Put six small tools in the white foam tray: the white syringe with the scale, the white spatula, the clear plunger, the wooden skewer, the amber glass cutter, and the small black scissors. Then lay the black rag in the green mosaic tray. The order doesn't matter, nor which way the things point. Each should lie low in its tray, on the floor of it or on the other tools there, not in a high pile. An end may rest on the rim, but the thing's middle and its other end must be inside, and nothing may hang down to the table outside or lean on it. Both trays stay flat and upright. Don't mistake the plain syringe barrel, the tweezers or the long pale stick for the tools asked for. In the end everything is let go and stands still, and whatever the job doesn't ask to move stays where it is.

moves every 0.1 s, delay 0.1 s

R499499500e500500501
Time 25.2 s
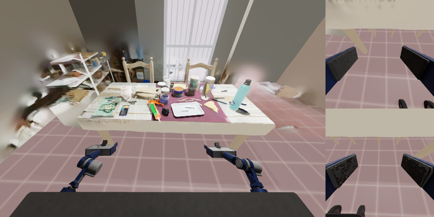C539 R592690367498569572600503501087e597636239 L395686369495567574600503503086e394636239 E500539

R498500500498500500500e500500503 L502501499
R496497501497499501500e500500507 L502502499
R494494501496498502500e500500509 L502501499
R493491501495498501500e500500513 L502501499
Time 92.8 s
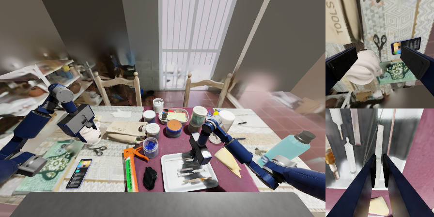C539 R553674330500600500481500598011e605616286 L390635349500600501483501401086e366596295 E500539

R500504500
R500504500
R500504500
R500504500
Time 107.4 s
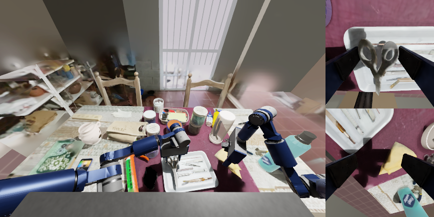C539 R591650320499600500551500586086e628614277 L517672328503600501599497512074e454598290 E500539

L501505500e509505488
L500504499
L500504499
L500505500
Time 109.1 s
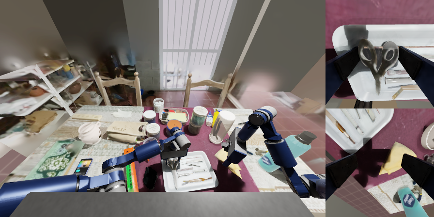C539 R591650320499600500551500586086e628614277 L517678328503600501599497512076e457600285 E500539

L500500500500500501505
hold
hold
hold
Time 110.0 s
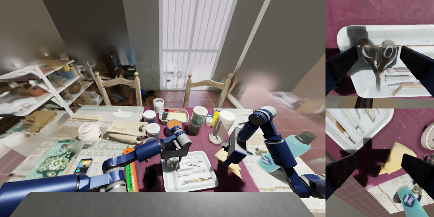C539 R591650320499600500551500586086e628614277 L517676328502600501599498511084e457600285 E500539

hold
hold
hold
L499500499500501500500e498504499
L497499497500503500500e496508496
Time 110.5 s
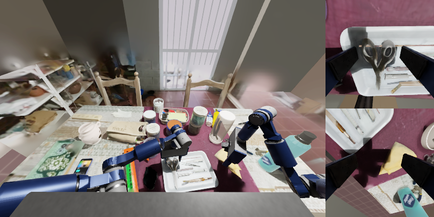C539 R591650320499600500551500586086e628614277 L517674328502600501599498511084e457601285 E500539

L493497495501504500500e494514493
L487496492501506500500e491520490
L482496489501507501500e490524487
L478495486501507501500e489525483
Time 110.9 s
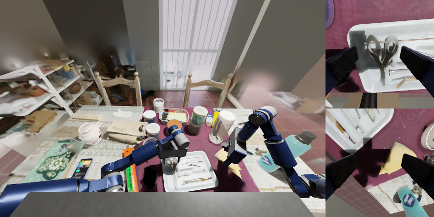C539 R591650320499600500551500586086e628614277 L514672325503600502600497504084e454606282 E500539

L474494482501507501500e487527480
L469495479500506501500e487527478
L466495477499505501500e487526476
L464495475499504501500e487524475
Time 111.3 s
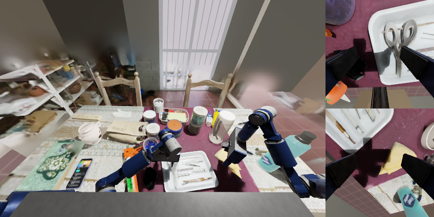C539 R591650320499600500551500586086e628614277 L502669318502600503600499494084e449617274 E500539

L464495474499504501500e487521475
L467496475498503501500e489517477
L472497477e491513480
L478498482498501500500e493510484
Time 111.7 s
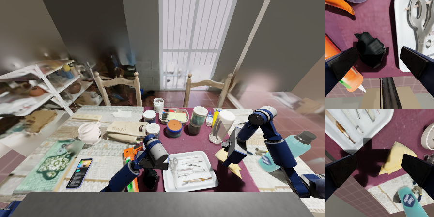C539 R591650320499600500551500586086e628614277 L487666308501600502599500489084e444625264 E500539

L486499489e496505491
L494500495e498502497
L499500498
hold
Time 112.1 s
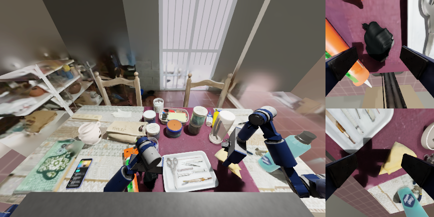C539 R591650320499600500551500586086e628614277 L482666305501600500599499489084e442627261 E500539

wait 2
L500506500
L500512501
L500513500
L500511500
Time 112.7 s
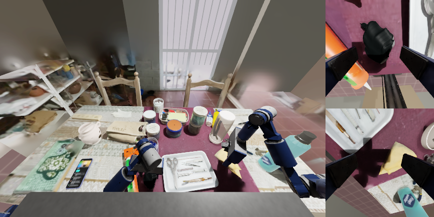C539 R591650320499600500551500586086e628614277 L483669305501600501599499488084e441628260 E500539

L500510500
L499509500e504501491
L499507500e506500491
L501506500
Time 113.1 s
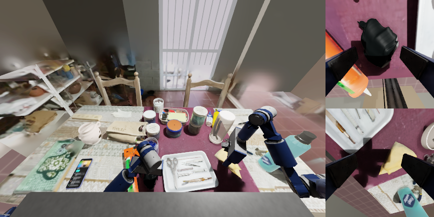C539 R591650320499600500551500586086e628614277 L482673305500600500599500488084e441629258 E500539

L501506500
L500506500
L499506500
L500506500
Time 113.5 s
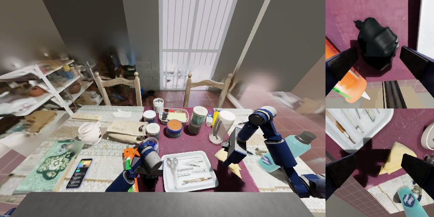C539 R591650320499600500551500586086e628614277 L483676305501600501599499488084e441629256 E500539

L500505500e505499494
L500504500e506499493
L501504500
L500504500
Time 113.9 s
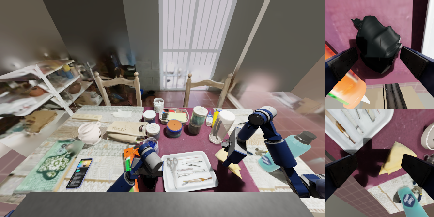C539 R591650320499600500551500586086e628614277 L483678305500600500599500488084e441629254 E500539

L500504500
L500504500
L500504500
L500505500
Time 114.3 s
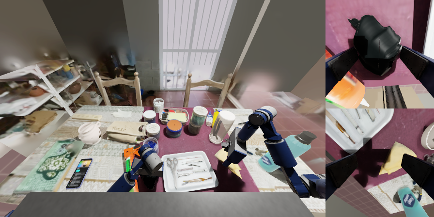C539 R591650320499600500551500586086e628614277 L483679305501600501599499488084e441630254 E500539

L500505500e504499495
L499504500e505499494
hold
hold
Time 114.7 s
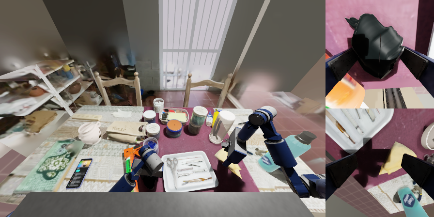C539 R591650320499600500551500586086e628614277 L482681305500600501599500489084e442630253 E500539

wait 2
L501501500500501500495
L501501500500501500495
L501501500500500500494
L500500500500500500495
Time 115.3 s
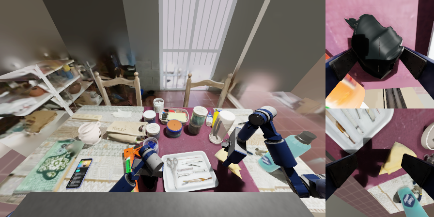C539 R591650320499600500551500586086e628614277 L483681306500600501599500488081e442629253 E500539

L500500500500500500494
L500501499500500500494
L500501500500500500494
L500501500500500500495
